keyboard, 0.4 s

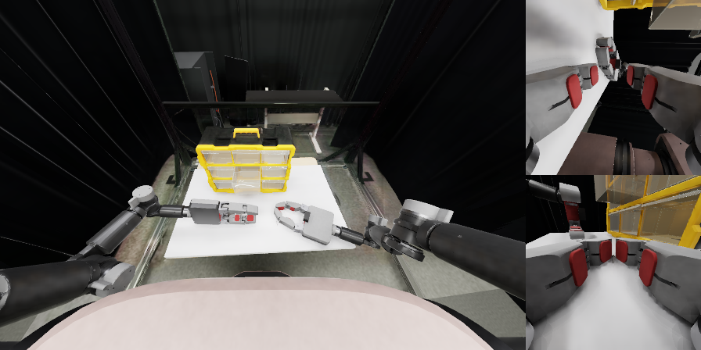R 62 651 352, -91 6 41, 41 1 91, 10. L -31 601 295, 99 15 2, 15 -99 0, 60. Base. Camera 669, 0 75 66, 100 0 0

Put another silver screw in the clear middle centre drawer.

R> d1 r2 s1 x1 L> f4
